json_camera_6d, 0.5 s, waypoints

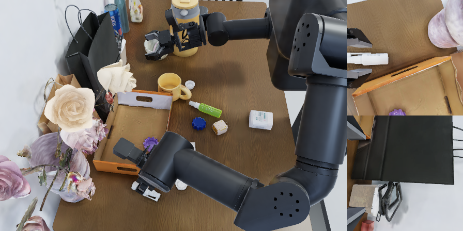R -123 -268 1203, -96 21 17, -7 -80 59, 107. L -92 212 946, -30 46 84, 44 -71 55, 41. Camera 950, -1 -61 -79
{"right": {"position": [-0.123, -0.268, 1.203], "rotation": [-0.262, -0.561, -0.785, -0.066, -0.801, 0.595], "gripper": 0.107}, "left": {"position": [-0.092, 0.212, 0.946], "rotation": [-0.844, -0.537, -0.008, 0.444, -0.707, 0.550], "gripper": 0.041}}

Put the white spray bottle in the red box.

{"right": {"position": [-0.123, -0.268, 1.203], "rotation": [-0.262, -0.561, -0.785, -0.066, -0.801, 0.595], "gripper": 0.107}, "left": {"position": [-0.099, 0.223, 0.970], "rotation": [-0.844, -0.537, -0.008, 0.445, -0.707, 0.551], "gripper": 0.041}}
